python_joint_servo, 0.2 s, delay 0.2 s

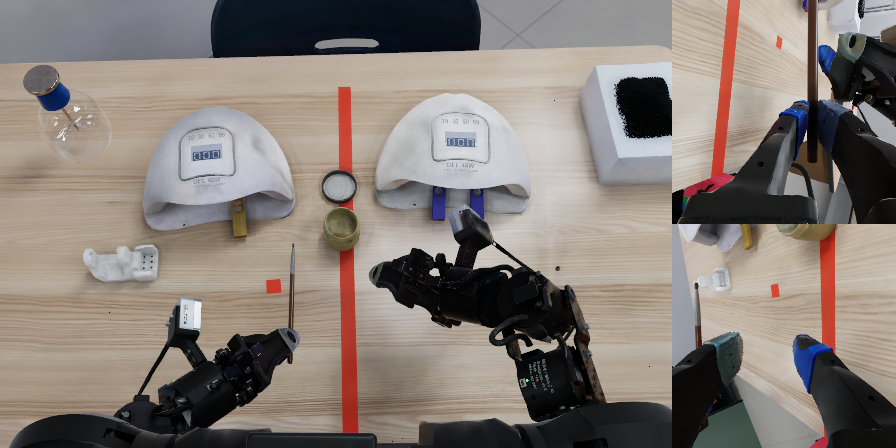R joints -6 16 -5 91 68 -3 -59, 261 -49 114, 37 72 -59, -10 -60 -79, 32. L joints 33 -2 -12 106 -72 -15 57, 187 60 137, 57 -71 -40, 11 -42 90, 6. Camera -3 -4 867, 41 2 -91, -2 -100 -3
right.servo_j([-0.107, 0.281, -0.095, 1.595, 1.188, -0.049, -1.027])
right.gripper.move(0.032)
left.servo_j([0.570, -0.034, -0.208, 1.842, -1.257, -0.258, 0.988])
left.gripper.move(0.006)

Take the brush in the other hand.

right.servo_j([-0.145, 0.246, -0.030, 1.591, 1.274, 0.002, -1.116])
left.servo_j([0.592, -0.045, -0.031, 1.853, -1.184, -0.205, 0.824])
left.gripper.move(0.000)
